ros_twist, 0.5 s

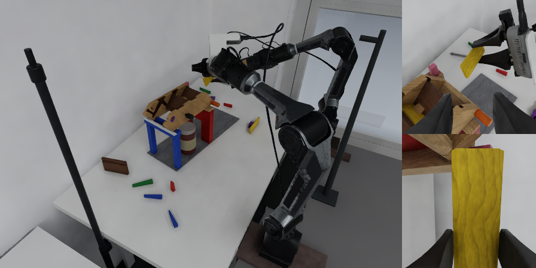R 445 -146 234, 87 31 -39, 42 -2 91, 33. L 354 35 365, 51 -73 -47, -82 -57 0, 30. Camera -27 787 775, 38 -68 -63, -87 -49 0

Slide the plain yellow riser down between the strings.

right_twist: {linear: {x: -0.004, y: 0.020, z: 0.020}, angular: {x: -0.06, y: -0.11, z: 0.11}}
right_gripper: {position: 0.000}
left_twist: {linear: {x: -0.001, y: 0.000, z: 0.000}, angular: {x: 0.00, y: 0.00, z: 0.00}}
left_gripper: {position: 0.029}
